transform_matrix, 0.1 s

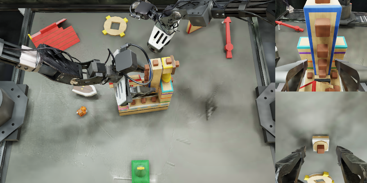R 251 -52 32, 13 24 -96, -87 50 1, 53. L 59 -23 140, 14 -89 -44, -99 -15 -1, 50. Camera -267 12 839, 38 0 -92, 1 -100 0
right matrix: -0.484 -0.865 0.133 0.251 -0.831 0.501 0.242 -0.052 -0.276 0.006 -0.961 0.032; gripper: 0.053
left matrix: 0.055 -0.989 0.136 0.059 -0.432 -0.146 -0.890 -0.023 0.900 -0.010 -0.435 0.140; gripper: 0.050

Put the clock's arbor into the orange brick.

right matrix: -0.485 -0.865 0.126 0.251 -0.833 0.502 0.232 -0.053 -0.264 0.008 -0.964 0.019; gripper: 0.054
left matrix: 0.055 -0.989 0.136 0.059 -0.432 -0.147 -0.890 -0.023 0.900 -0.010 -0.435 0.140
